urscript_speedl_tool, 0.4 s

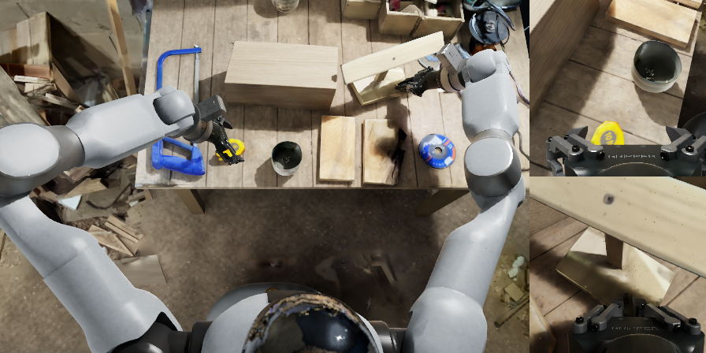R 410 1134 649, -43 84 34, 63 0 77, 13. L -68 1069 431, 44 89 12, 33 -4 -94, 101. Camera 1169, 0 95 30, 100 0 0

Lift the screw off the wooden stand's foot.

speedl(in_tool([0.002, -0.001, 0.002, -0.02, 0.00, 0.01]), a=5) # right
rq_move(255) # right
speedl(in_tool([0.000, 0.000, 0.000, 0.00, 0.00, 0.00]), a=5) # left
rq_move(0) # left
